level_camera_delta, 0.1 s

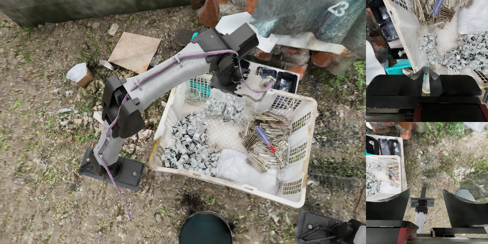R 462 561 99, 12 87 47, 96 1 -28, 87. L 33 767 278, 31 93 -18, -50 0 -86, 12. Camera 1196, -13 97 22, 99 13 0

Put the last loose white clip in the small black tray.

R500500500500500500500 L511480534500494492488
